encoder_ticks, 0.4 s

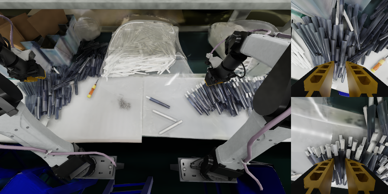R joints -13 111 83 -58 -1 -26, 369 -307 71, 8 1 -100, 24 -97 1, 24. L joints 39 120 106 -66 4 18, 351 506 115, 17 6 -98, 37 -93 1, 25. Camera 11 2 573, 48 2 -88, 2 -100 -1
1902,3311,2991,1389,2032,1748,24,2495,3417,3256,1297,2097,2249,25

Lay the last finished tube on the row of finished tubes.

1929,3192,2944,1311,2034,1723,23,2495,3417,3256,1297,2097,2249,24
